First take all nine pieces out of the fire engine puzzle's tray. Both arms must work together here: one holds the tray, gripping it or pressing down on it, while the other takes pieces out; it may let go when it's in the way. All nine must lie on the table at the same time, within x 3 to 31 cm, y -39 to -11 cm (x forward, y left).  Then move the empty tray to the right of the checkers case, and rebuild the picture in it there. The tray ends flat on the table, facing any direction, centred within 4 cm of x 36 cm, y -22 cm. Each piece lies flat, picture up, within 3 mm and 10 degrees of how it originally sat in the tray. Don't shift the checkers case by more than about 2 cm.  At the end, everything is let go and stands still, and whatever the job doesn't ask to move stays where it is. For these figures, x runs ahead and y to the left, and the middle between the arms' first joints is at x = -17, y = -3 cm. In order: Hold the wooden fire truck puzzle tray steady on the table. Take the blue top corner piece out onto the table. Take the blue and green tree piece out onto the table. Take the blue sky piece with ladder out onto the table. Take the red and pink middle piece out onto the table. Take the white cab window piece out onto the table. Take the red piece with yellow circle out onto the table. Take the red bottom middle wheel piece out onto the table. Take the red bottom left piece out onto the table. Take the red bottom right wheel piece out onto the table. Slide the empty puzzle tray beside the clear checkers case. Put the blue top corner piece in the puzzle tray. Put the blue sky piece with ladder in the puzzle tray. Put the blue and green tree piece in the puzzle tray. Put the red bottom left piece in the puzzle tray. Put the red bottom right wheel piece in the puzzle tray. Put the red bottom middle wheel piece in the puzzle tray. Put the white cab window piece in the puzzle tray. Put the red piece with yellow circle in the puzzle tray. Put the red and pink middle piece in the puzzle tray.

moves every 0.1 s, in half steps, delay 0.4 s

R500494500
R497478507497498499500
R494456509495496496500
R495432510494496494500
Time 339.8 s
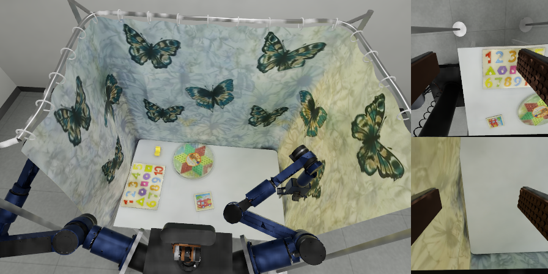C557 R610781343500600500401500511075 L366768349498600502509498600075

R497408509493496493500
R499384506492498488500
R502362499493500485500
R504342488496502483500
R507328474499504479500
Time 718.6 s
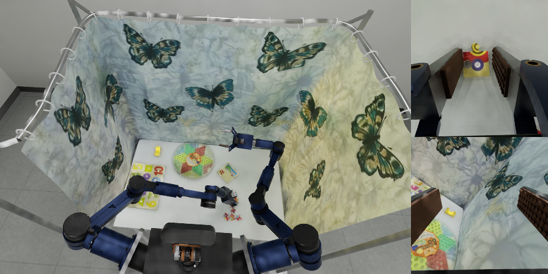C557 R525769426401502517511434574075 L556848364549586513524501403030

hold
hold
hold
L500502500
L500504500
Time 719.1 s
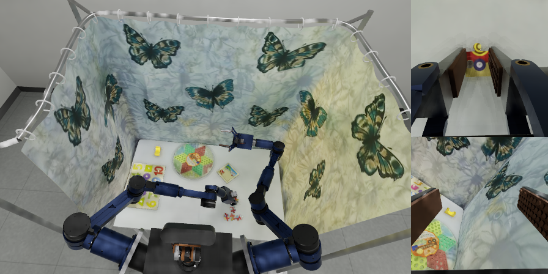C557 R525769426401502517511434574075 L556848364549586513524501403024

L500504500
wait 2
L499500498500500500495
L499500498500500500495
L500500500500500500495
L500500500500500500495
L500500500500500500495
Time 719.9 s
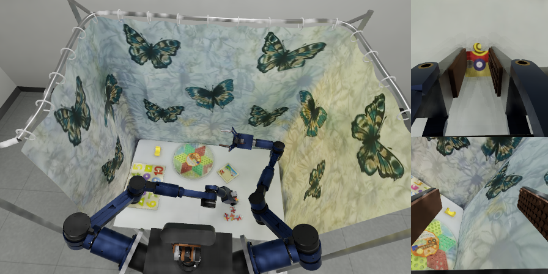C557 R525769426401502517511434574075 L556849365549586513524501403023

L500500500500500500495
L500502500500500500508
hold
hold
hold
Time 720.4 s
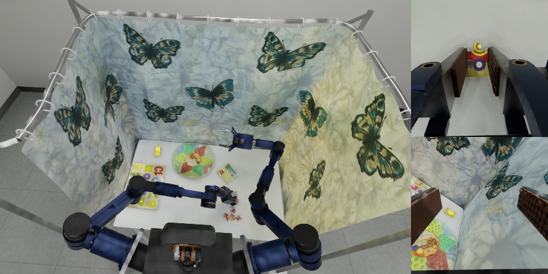C557 R525769426401502517511434574075 L557849364549586513524501403021

L500492500
L500484500
L498484511500496500500
L494488523500492500500
L493492526500490500500
L494492528500492500500
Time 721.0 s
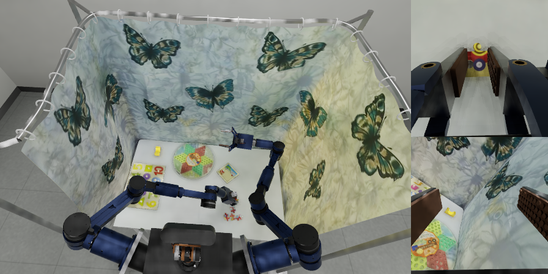C557 R525769426401502517511434574075 L556848364549586513524501403021

L494490528500492500500
L492490529500492500500
L494492523500492500500
L494496523500492500500
L495498525500492500500
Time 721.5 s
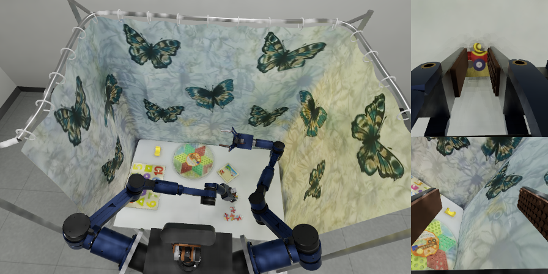C557 R525769426401502517511434574075 L555845369548586516531500405021

L492498529500490500500
L492498529500492500500
L492500529500492500500
L494498528500490500500
L496498519500494500500
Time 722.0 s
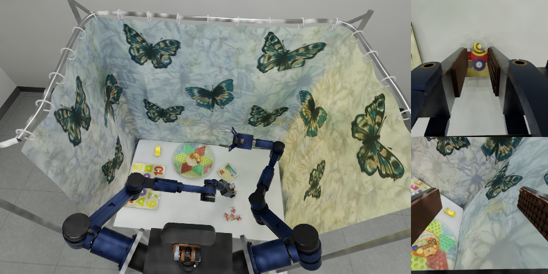C557 R525769426401502517511434574075 L553844376547586519538500408021

L496500519500494500500
L495502525500492500500
L493500526500492500500
L492500529500490500500
L492500529500490500500
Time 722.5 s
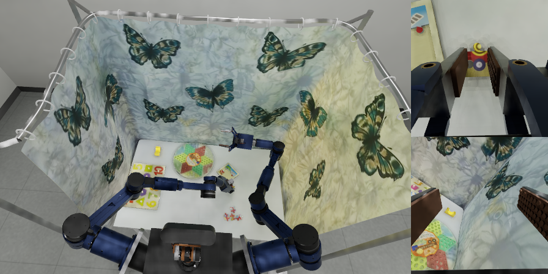C557 R525769426401502517511434574075 L551844383545586523545500411021

L494500523500492500500
L496500519
L496502517500494500500
L495502518500492500500
L496502517
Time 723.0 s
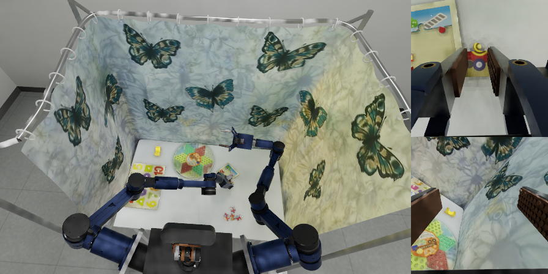C557 R525769426401502517511434574075 L549844390543586526552500415021

L495502515500496500500
L497502514
L499502513500496500500
L498502511
L497502509500496500500
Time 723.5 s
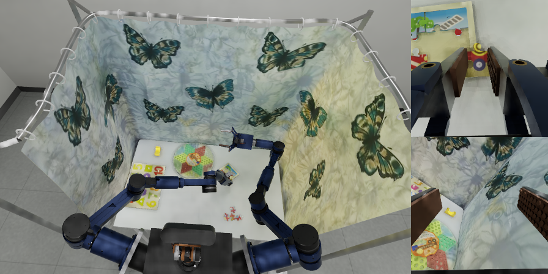C557 R525769426401502517511434574075 L548844395542586528556500417021

L497502509
L499500506500498500500
L499500506
L499502506500498500500
L498500508
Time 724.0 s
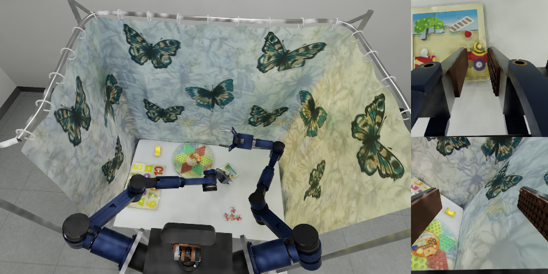C557 R525769426401502517511434574075 L547845398541586530559500419021

L499500506500498500500
L500500504
L499502503500498500500
L498500504
L498500504
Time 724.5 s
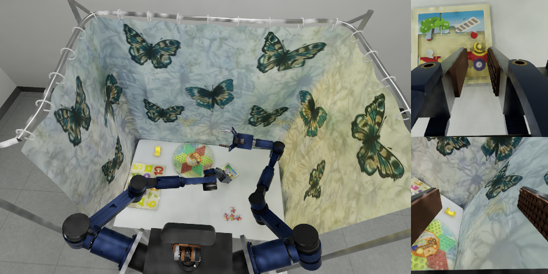C557 R525769426401502517511434574075 L547845400540586531561500420021

L500500504500498500500
L500500504
L500502500
L500504500
L500506500
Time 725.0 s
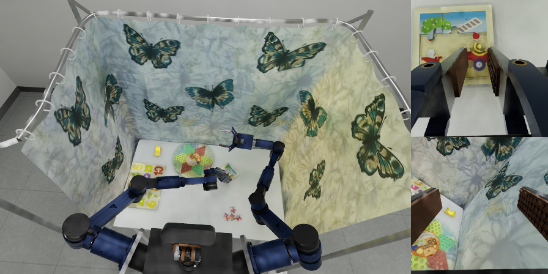C557 R525769426401502517511434574075 L547845401540586531562500421021

L500506500
hold
hold
hold
hold
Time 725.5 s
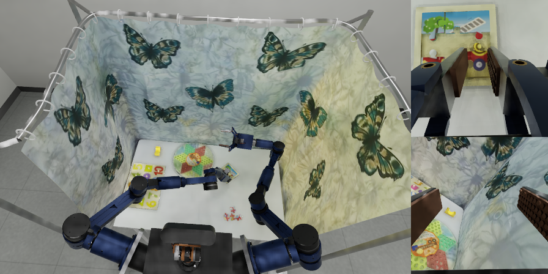C557 R525769426401502517511434574075 L546846402539586531562500422021

hold
L500502500
L501504497
L501506497
L500506500
L500504500
L500504500
L502504499
hold
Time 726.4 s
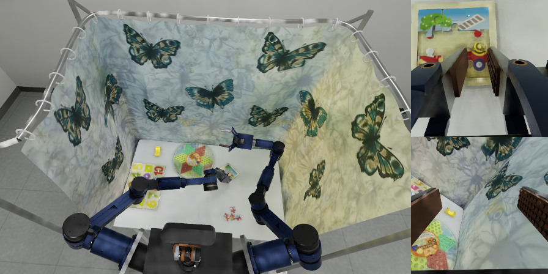C557 R525769426401502517511434574075 L547847401539586531562500422021

hold
hold
hold
L499500498500500500518
L500500500500500500518
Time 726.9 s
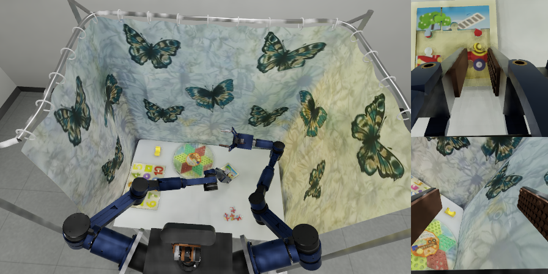C557 R525769426401502517511434574075 L547848401539586531562500422021

L502500499500500500513
hold
hold
hold
hold
L500498500
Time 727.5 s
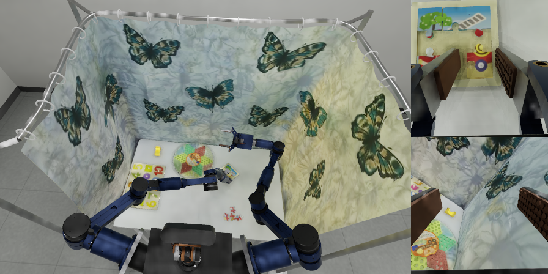C557 R525769426401502517511434574075 L547848402539586532562500422038

L500496500
L506498491499500498500
L515500483495500496500
L520500480495498496500
L513500487496498498500
L506504494
L500508500
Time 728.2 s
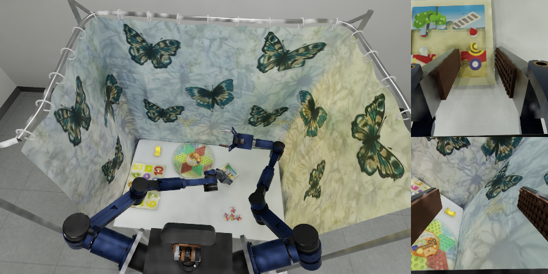C557 R525769426401502517511434574075 L548848400540586530562499422038

L497508492
L493504485
L493496490
L496492498
L497492507
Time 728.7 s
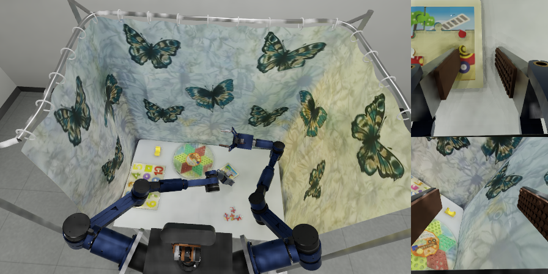C557 R525769426401502517511434574075 L550848398541586529563496422038

L495494510
L493496512503500501500
L491496513
L492496510
L494496509501500502500
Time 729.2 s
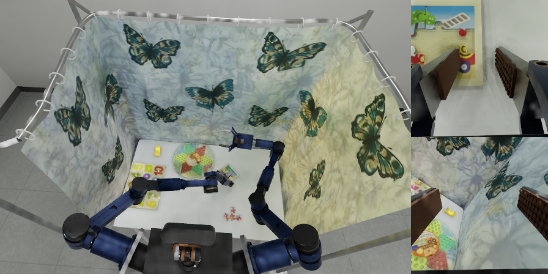C557 R525769426401502517511434574075 L549847396541586529563496422038

L495498508
L497498507
L497498507
L497498507501500502500
L496498505
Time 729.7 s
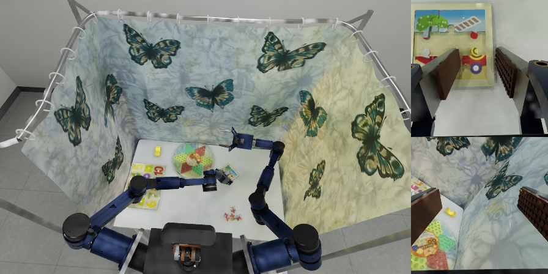C557 R525769426401502517511434574075 L547846399541586530563498422038

L498498504
L496498505
L496498505
L498498504
L498498504503500501500
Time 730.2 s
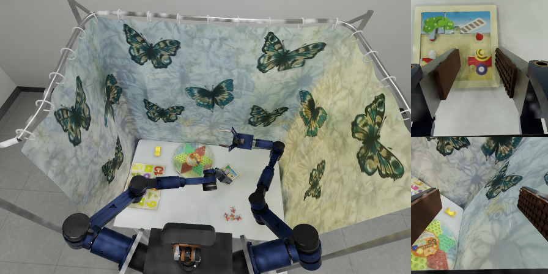C557 R525769426401502517511434574075 L546846400540586530562498422038

L496498505
L498498504
L499498506
L498498504
L496498505
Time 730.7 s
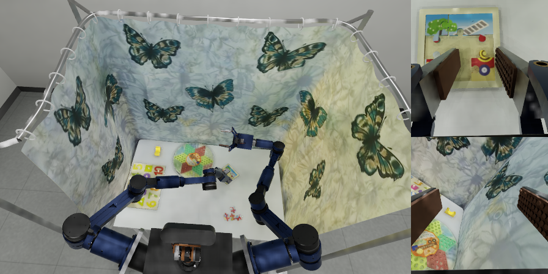C557 R525769426401502517511434574075 L546845401540586531562499422038

L498500504
hold
hold
hold
hold
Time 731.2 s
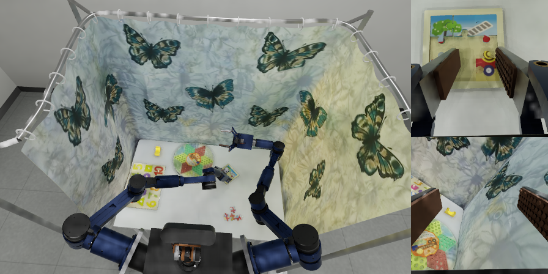C557 R525769426401502517511434574075 L545845402540586531563500422038

L500500493501502502500
L501500468499506503500
L503502441499512503500
L501500421499514503500
L498496408498516501500
L493492407498518501500
L488490415500516500500
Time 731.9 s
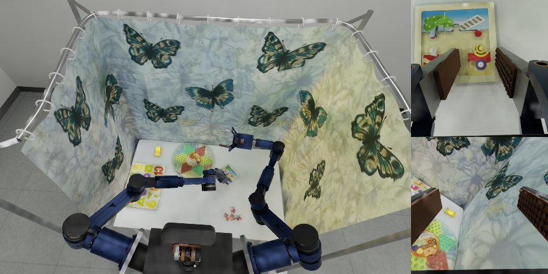C557 R525769426401502517511434574075 L546845397540587530560500420038

L491490430500512500500
L492494458500508500500
L497498485
hold
hold
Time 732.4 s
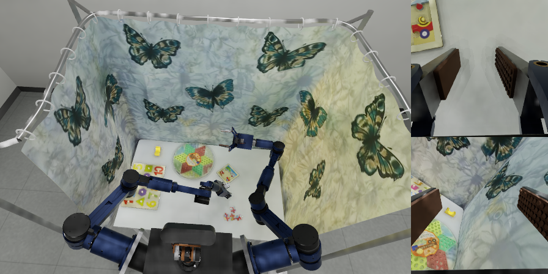C557 R525769426401502517511434574075 L545843374543587523548500412038

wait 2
L498508461499508503500
L494524373499524503500
L492526310498534501500
L491514339498528501500
L496504427498512501500
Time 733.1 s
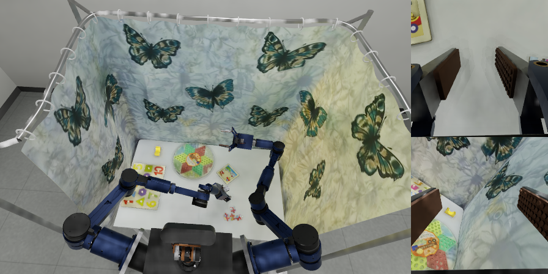C557 R525769426401502517511434574075 L544843370543587522545501411038

L500500486
hold
hold
hold
hold
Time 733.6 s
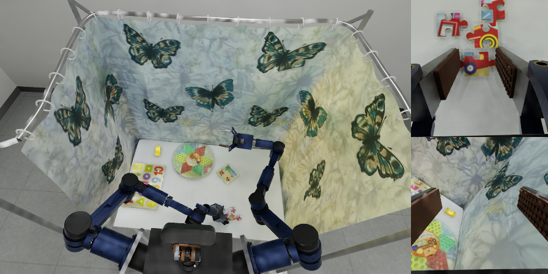C557 R525769426401502517511434574075 L542847339545588513527500404038

L500502500
L500504500
L499506498
L499506498
L500506500
L500504500
L500504500
L502504499
